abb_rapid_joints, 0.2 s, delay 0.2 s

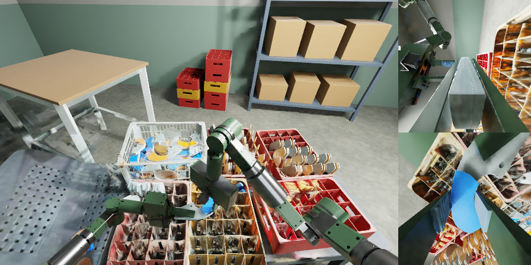R joints 148 -99 -129 -79 36 125 -82, 492 -38 314, 2 2 -100, 70 71 3, 34. L joints -98 -84 118 -77 78 -73 9, 468 30 287, -15 -99 -1, 0 1 -100, 12. Torso joints 570. Base. Camera 135 -1 908, 79 0 -62, 0 -100 -1
T_ROB_R: MoveAbsJ [148.1,-99.3,-129.1,-79.0,35.7,125.4,-82.4], vmax, fine, tool0;
T_ROB_R: g_MoveTo 34.5;
T_ROB_L: MoveAbsJ [-98.3,-83.6,118.3,-77.1,78.2,-72.6,8.5], vmax, fine, tool0;
T_ROB_L: g_MoveTo 11.9;
Set_torso [569.8];
Set_base [0.0,0.0,0.0];

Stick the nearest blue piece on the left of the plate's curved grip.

T_ROB_R: MoveAbsJ [148.9,-98.7,-130.8,-78.8,37.6,124.7,-80.6], vmax, fine, tool0;
T_ROB_R: g_MoveTo 17.8;
T_ROB_L: g_MoveTo 0.0;
